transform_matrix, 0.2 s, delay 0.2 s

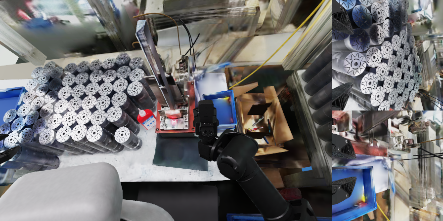R 479 -193 181, 80 6 -60, 7 -100 0, 36. L 261 560 331, 71 -39 -58, -46 -89 3, 92. Camera 153 -203 905, 38 22 -90, 10 -97 -20
right matrix: 0.603 0.068 0.795 0.479 0.039 -0.998 0.056 -0.193 0.797 -0.003 -0.604 0.181; gripper: 0.036
left matrix: 0.527 -0.462 0.714 0.261 -0.249 -0.887 -0.390 0.560 0.813 0.027 -0.582 0.331; gripper: 0.092

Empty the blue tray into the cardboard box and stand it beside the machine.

right matrix: 0.574 0.069 0.816 0.476 0.039 -0.998 0.057 -0.193 0.818 -0.001 -0.575 0.191
